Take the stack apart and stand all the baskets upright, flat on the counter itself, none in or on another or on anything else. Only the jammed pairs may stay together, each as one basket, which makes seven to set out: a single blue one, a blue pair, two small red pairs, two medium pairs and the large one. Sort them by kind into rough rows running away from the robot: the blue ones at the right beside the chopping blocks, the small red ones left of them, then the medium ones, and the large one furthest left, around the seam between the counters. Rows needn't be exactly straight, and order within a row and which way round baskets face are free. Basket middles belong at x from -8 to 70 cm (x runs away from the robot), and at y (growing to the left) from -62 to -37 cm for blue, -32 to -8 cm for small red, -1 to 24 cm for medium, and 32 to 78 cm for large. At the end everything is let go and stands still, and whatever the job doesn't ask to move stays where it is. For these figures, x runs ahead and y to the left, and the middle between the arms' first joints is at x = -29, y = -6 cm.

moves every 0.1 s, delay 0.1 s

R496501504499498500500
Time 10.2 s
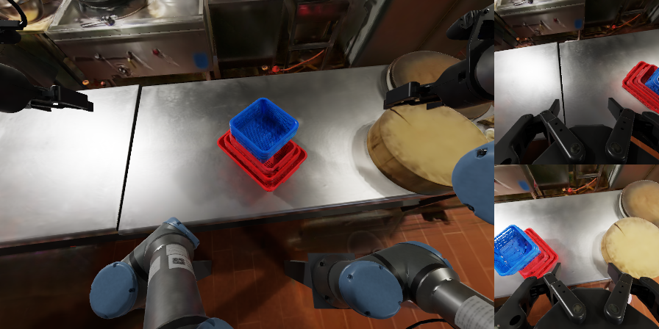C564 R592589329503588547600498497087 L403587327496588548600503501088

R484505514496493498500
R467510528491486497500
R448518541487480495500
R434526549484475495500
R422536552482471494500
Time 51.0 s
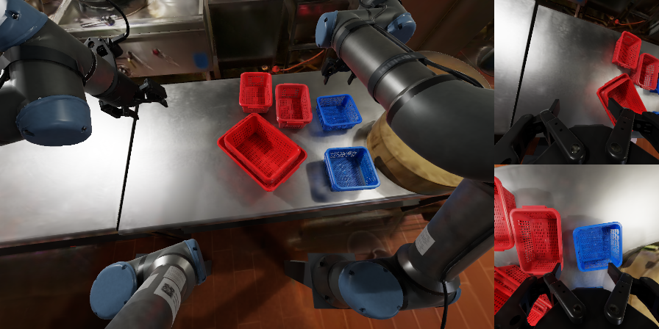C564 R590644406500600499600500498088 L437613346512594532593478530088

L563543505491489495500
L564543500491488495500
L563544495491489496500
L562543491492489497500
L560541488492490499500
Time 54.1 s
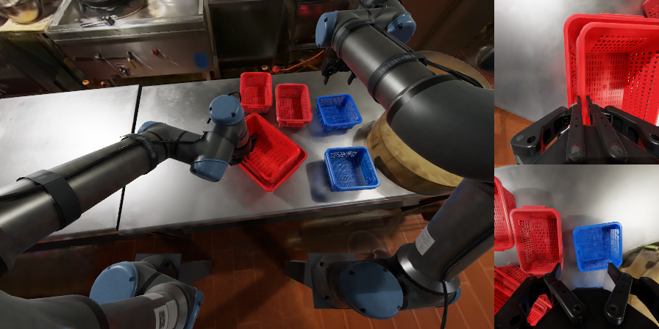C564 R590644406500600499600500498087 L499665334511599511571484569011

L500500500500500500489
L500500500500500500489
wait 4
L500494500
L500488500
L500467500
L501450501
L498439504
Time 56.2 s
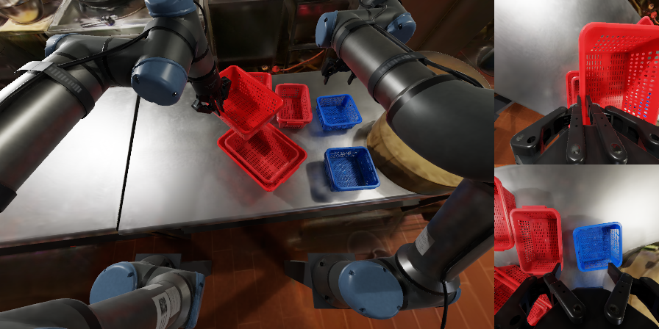C564 R590644406500600499600500498087 L480622354511599511571484569011

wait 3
L498501506
L490507520500503500490
L479515541499507501490
L466525561499511501490
L453535575500513501490
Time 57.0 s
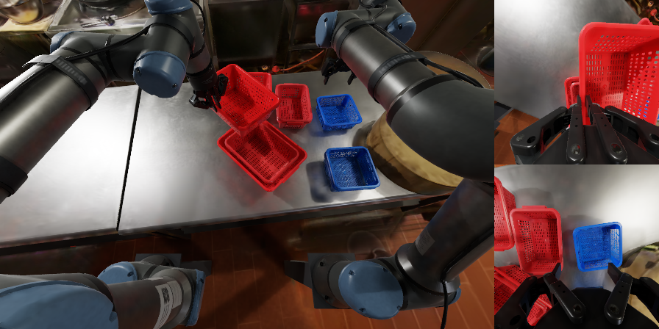C564 R590644406500600499600500498087 L475626363511599510574485565011

L440545582500515500490
L430553583500516500490
L423560579500517499490
L419563570500516499490
L421563559500515499490
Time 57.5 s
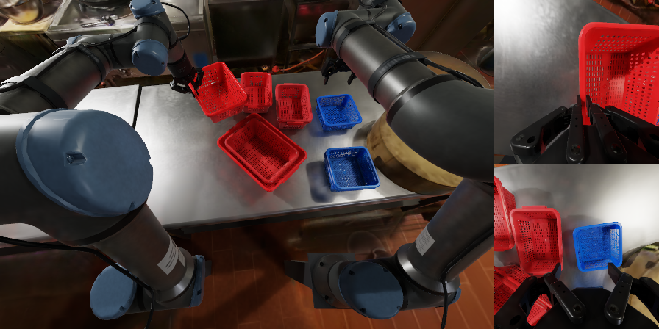C564 R590644406500600499600500498087 L446648399513599507588485545011

L429556546501512500490
L444546533501510499490
L464529519501506499490
L484513508
L496503502
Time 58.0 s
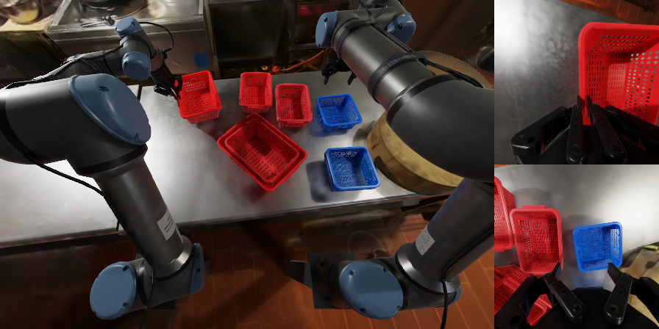C564 R590644406500600499600500498087 L420669416516599505594484530011

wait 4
L500505500
L500511500
L500512500
L500509499
L500504499500500500515
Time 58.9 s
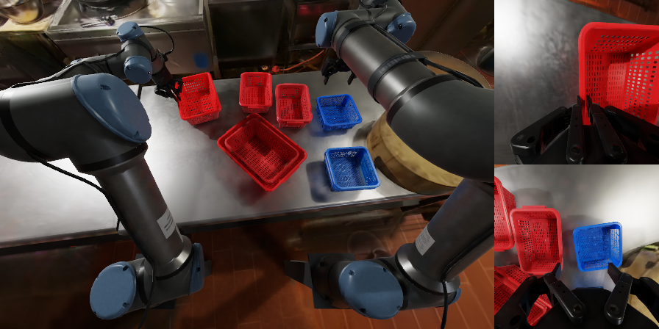C564 R590644406500600499600500498087 L420672416516599506594484530011

L500502499500500500515
L500501499500500500515
L500501499500500500506
hold
hold
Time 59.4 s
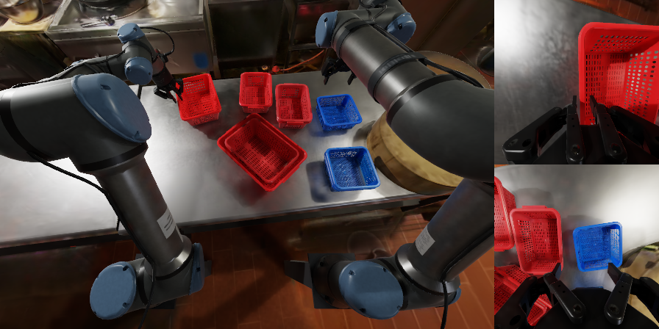C564 R590644406500600499600500498087 L420673416516599506594483530026

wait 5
L499475500
L499450500
L499455501
L500480501
hold
hold
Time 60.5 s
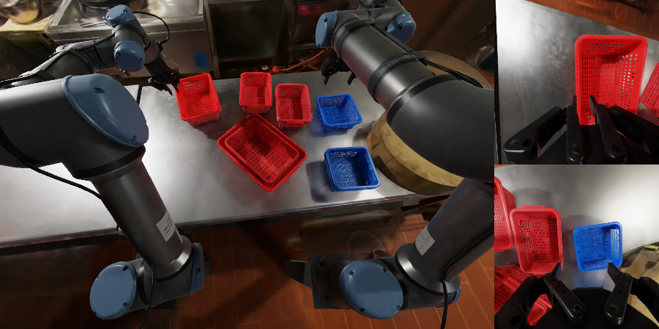C564 R590644406500600499600500498087 L420661416516599506594483530026

L506500498499499501500
L521499491498498501500
L542498481497495501500
L563496468497493501500
L578496457497491502500
L588496444496489503500
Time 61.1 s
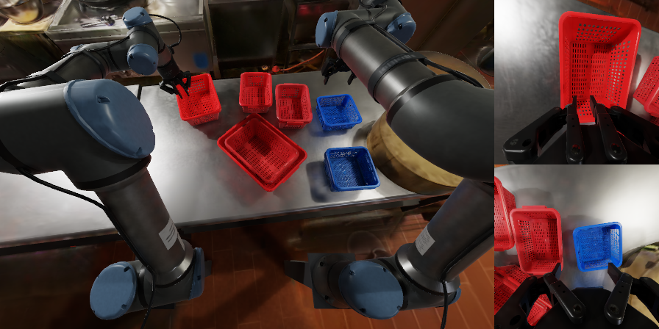C564 R590644406500600499600500498087 L436660408514599503592486537026

L591497433496488504500
L590499422497487505500
L585501414497487505500
L576503410498487505500
L566504410499487504500
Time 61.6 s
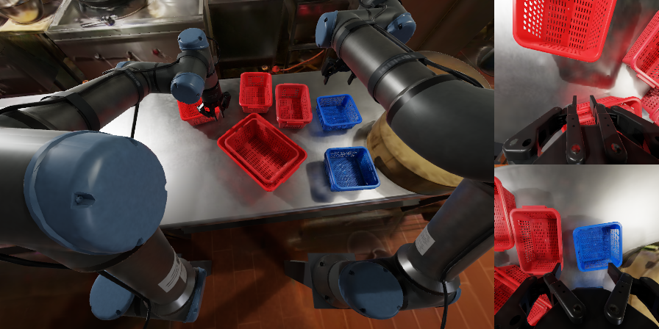C564 R590644406500600499600500498087 L472660379508600500585494553026

L553505413500488504500
L541505420500489504500
L530505432500491504500
L520505449500493503500
L512503468500496501500
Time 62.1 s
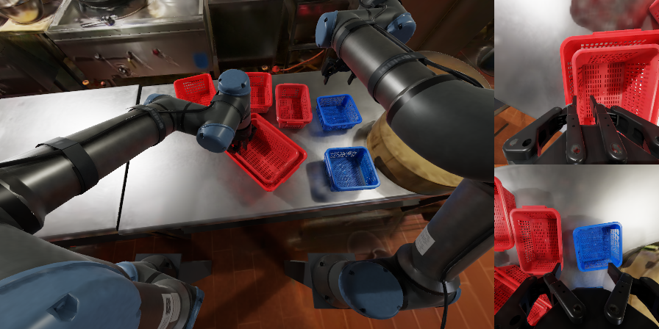C564 R590644406500600499600500498087 L497663339501600500573500568026

L505501486
L501500496
hold
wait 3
L501505500
L502510501
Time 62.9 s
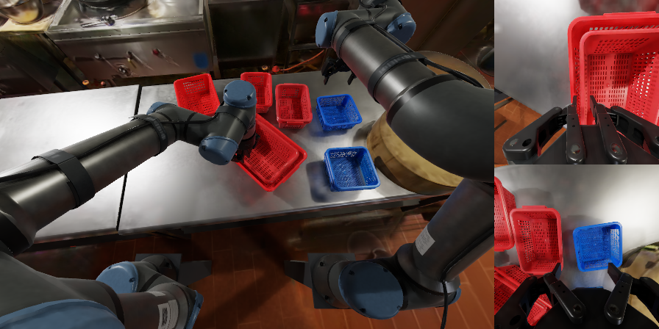C564 R590644406500600499600500498087 L498663333500600500572500570026

L502515500
L502517499
L501513499
L501508500
L500503500500500500474
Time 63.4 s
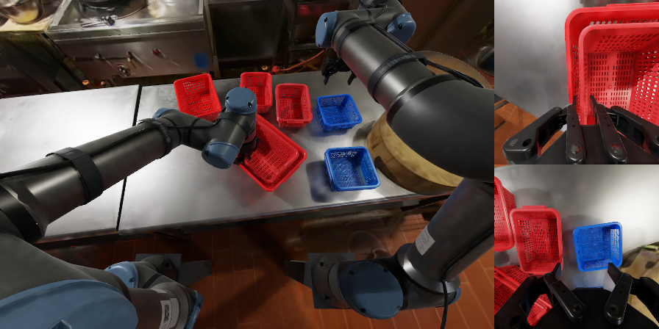C564 R590644406500600499600500498087 L499669334500600500572500570026

L500503499500500500474
L500502499500500500475
L500501500500500500490
L500501499500500500490
L500501499500500500490
hold
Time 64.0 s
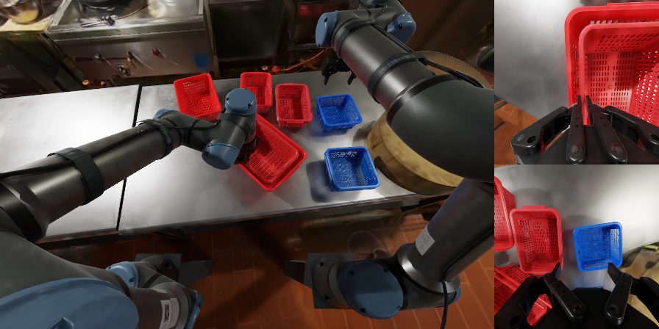C564 R590644406500600499600500498087 L499669334500600500572500570010

hold
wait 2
L500495499
L500489499
L500468500
L501452501
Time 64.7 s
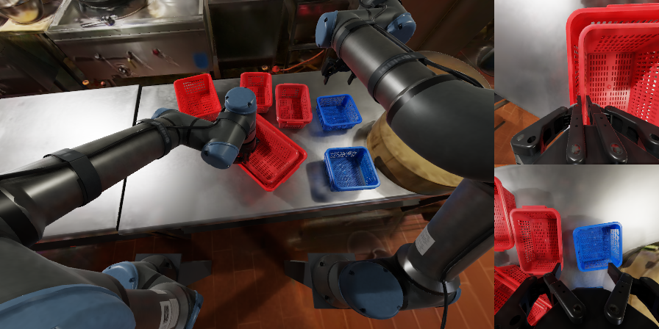C564 R590644406500600499600500498087 L499667333500600500572500570011

L501440501
L500441501
L496443498
L492446495
L478454487
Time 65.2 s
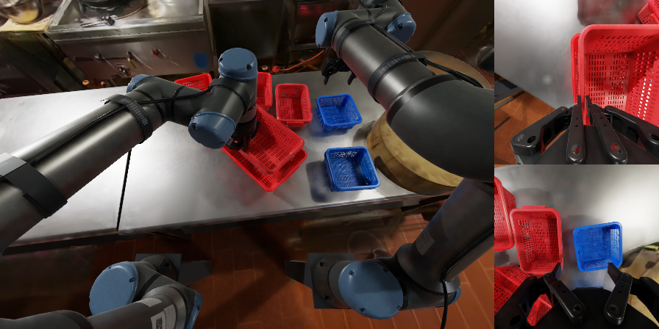C564 R590644406500600499600500498087 L498642333500600500572500570010

L467460482
L459465477
L460466476
L460465476
L460466476
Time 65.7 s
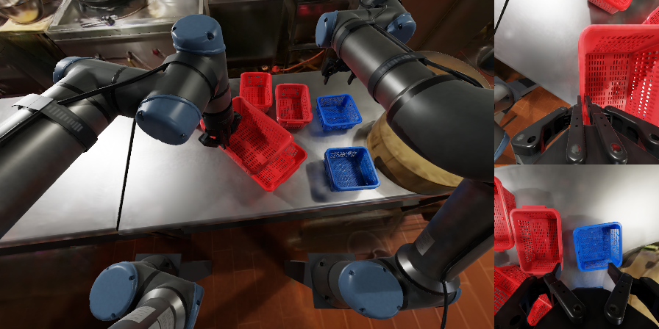C564 R590644406500600499600500498087 L483624324500600500572500570010

L474478485
L489491494
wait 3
L495503499500497500490
L480512495501488500490
L461526487501477500490
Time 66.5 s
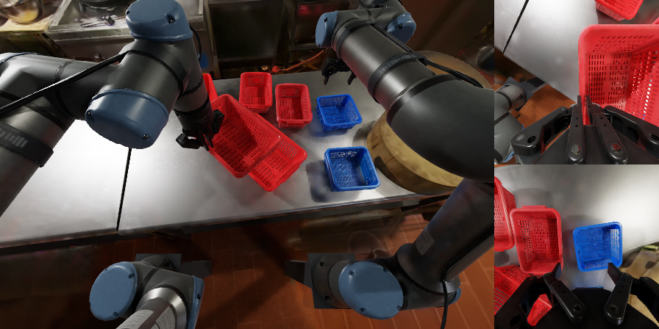C564 R590644406500600499600500498087 L474618319500600500570500572010

L445540479502466500490
L439551471503460499490
L440559466504456499490
L447562463504457499490
L458559465503461499490
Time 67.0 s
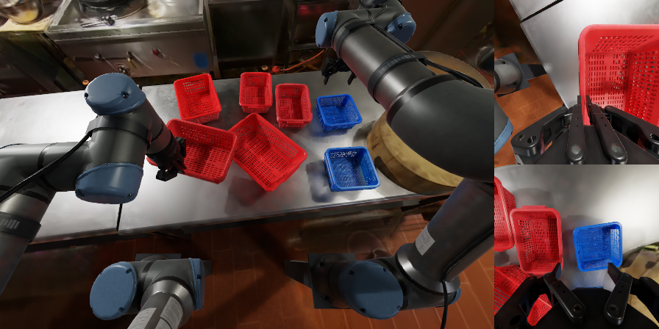C564 R590644406500600499600500498087 L450639308500600504521496598010

L469549471502469499490
L482532482501480499490
L492514492501491500490
L499503498
hold
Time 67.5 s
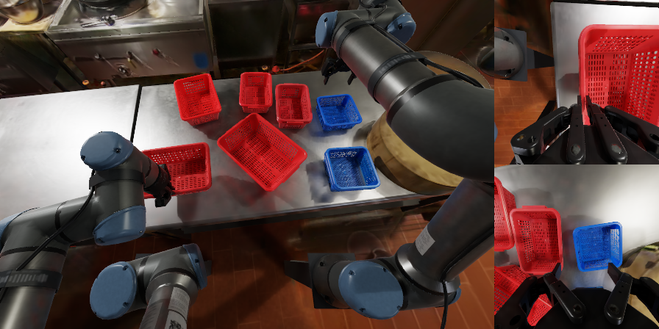C564 R590644406500600499600500498087 L439655298499600507485493599010

hold
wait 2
L500506500
L500512500
L500517500
L500517500
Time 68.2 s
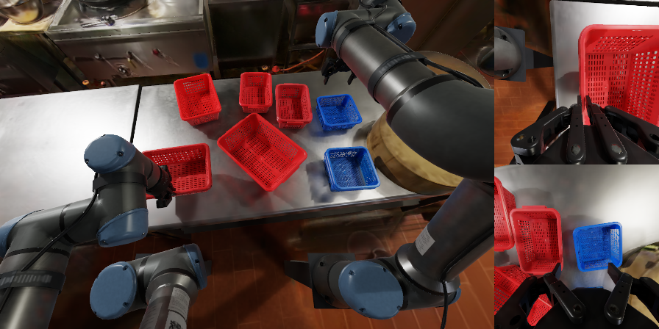C564 R590644406500600499600500498087 L439657298499600507485492599010

L500513500
L500513500
L500514500
L500517500
L500517500
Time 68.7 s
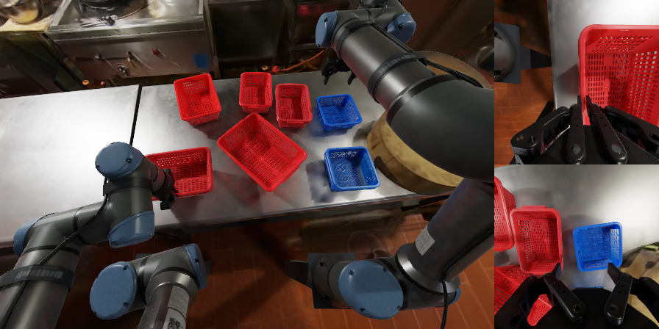C564 R590644406500600499600500498087 L439664298499600507485492599010

L500513499
L500509499
L500506500
L500504500499500500516
L500502500499500500516
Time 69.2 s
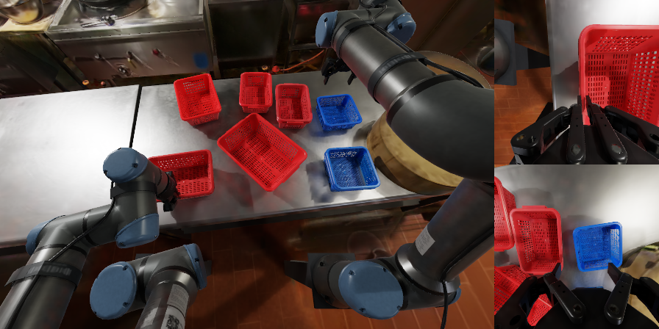C564 R590644406500600499600500498087 L439669298499600507485492599010

L500500500500500500516
L500500500500500500507
hold
hold
hold
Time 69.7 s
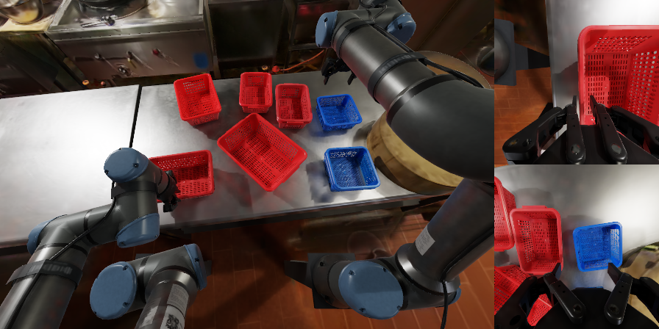C564 R590644406500600499600500498087 L439669298499600507485493599026

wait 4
L500475500
L500451500
L499456501
L500482500
hold
hold
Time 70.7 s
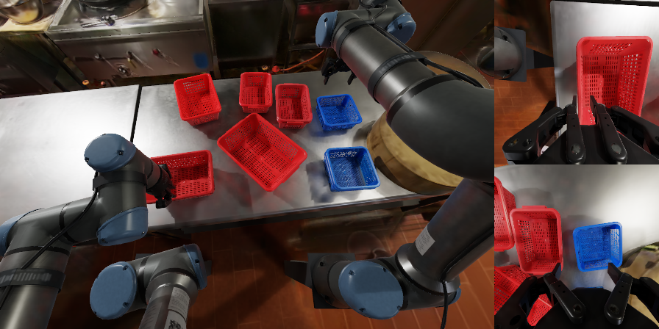C564 R590644406500600499600500498087 L439657298499600507485493599026

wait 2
L503499505501503500500
L513497518502511499500
L530495536503523499500
L550495552504533499500
L570500559505540499500
L586508558505543498500
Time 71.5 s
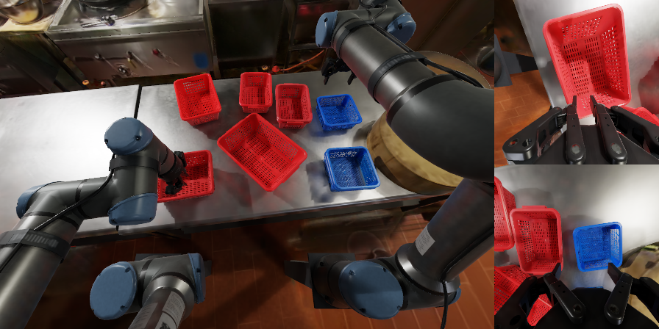C564 R590644406500600499600500498087 L451655312502599511514489598026

L597516549505543497500
L596522536505539498500
L584522522504532498500
L557517511503521499500
L526508504501510499500
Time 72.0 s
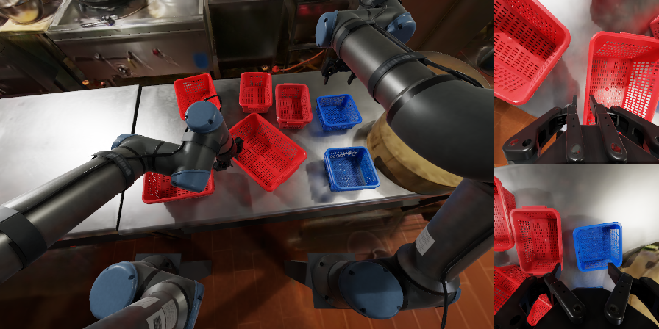C564 R590644406500600499600500498087 L491663329513598514566481572026

L506502501
hold
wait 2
L501505501
L502510501
L502516500
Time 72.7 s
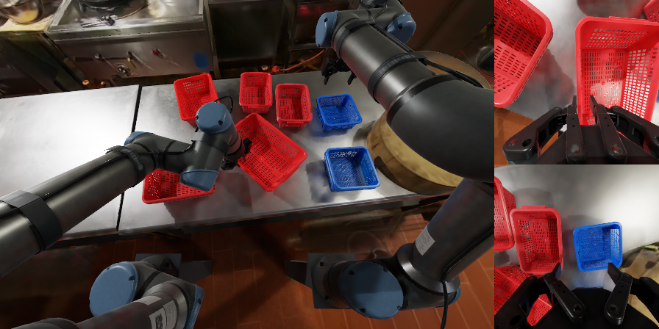C564 R590644406500600499600500498087 L495665330514598514570480568026

L501518499
L500518499
L500512499
L500507499
L500505499
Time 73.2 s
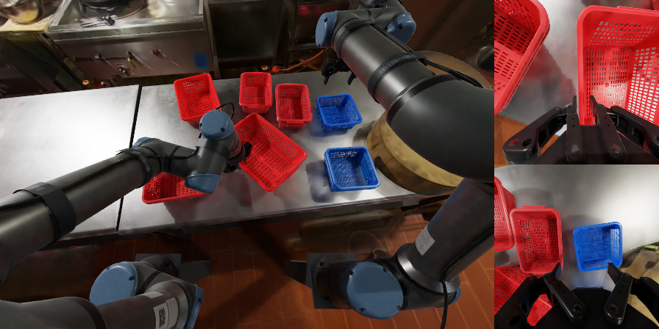C564 R590644406500600499600500498087 L495671330514598514570480568026

L500504499500500500474
L500503499500500500474
L500501499500500500475
L500501499500500500490
L500501499500500500490
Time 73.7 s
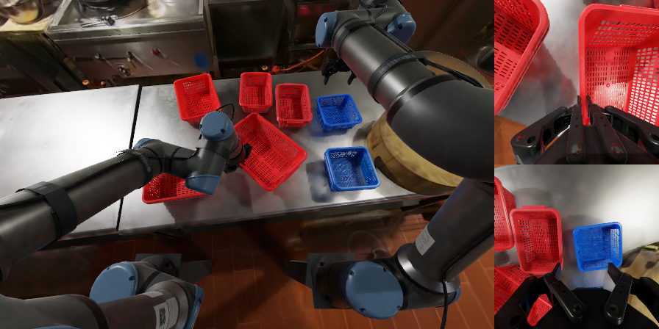C564 R590644406500600499600500498087 L495672330514598514570480568011

L500501499500500500489
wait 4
L500495499
L500489499
L493475503
L487465508
L475461515
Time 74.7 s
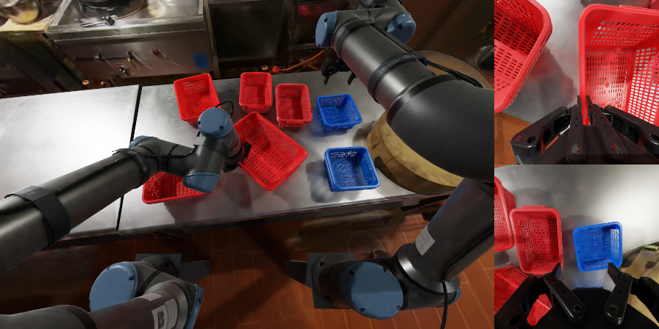C564 R590644406500600499600500498087 L494667330514598514570480568011

L469465517
L464468520
L464469519
L477480513
L490491506
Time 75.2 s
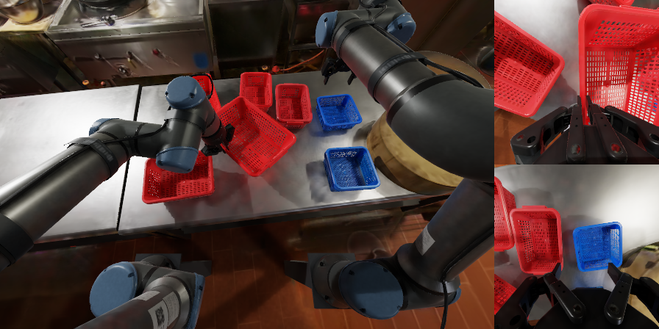C564 R590644406500600499600500498087 L480652338514598514570480568011

hold
hold
L499498505
L492493516500501500490
L482487532499503501490
L469482548499505501490
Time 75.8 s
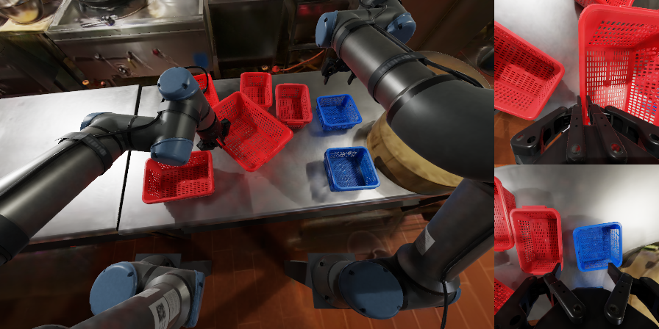C564 R590644406500600499600500498087 L478650340514598514570480568011

L456477560499507502490
L442474569499509501490
L429471574499510501490
L416471576499510501490
L404472573499511501490
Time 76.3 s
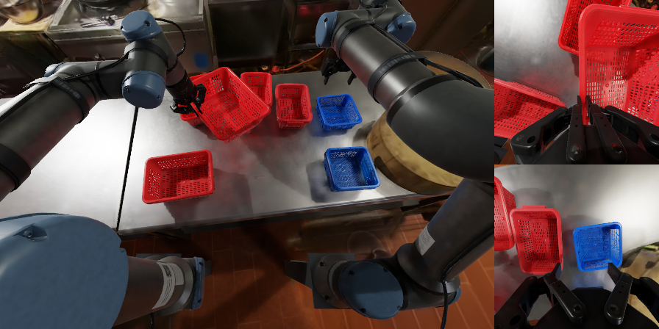C564 R590644406500600499600500498087 L453638371514598511579482558011

L393474567499511500490
L386476557499512499490
L382478546500511498490
L383481534500511498490
L387485523501510498490
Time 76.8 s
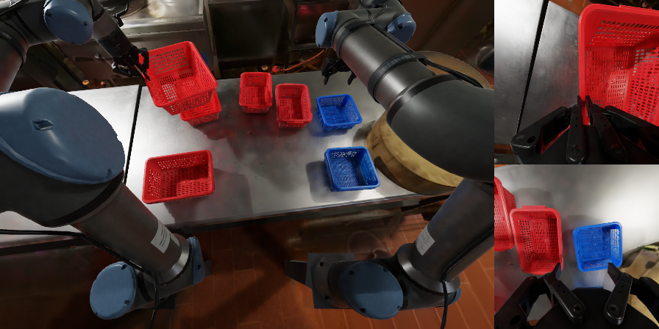C564 R590644406500600499600500498087 L404626398516598507588482544011

L395488513501509499490
L408492505501508499490
L424494499501506498490
L443497497501505498490
L465498496
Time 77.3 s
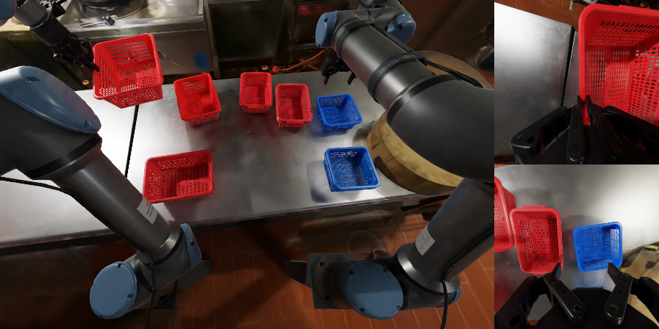C564 R590644406500600499600500498087 L361621403519598507593479532011

L485500498
L496501499
hold
hold
hold
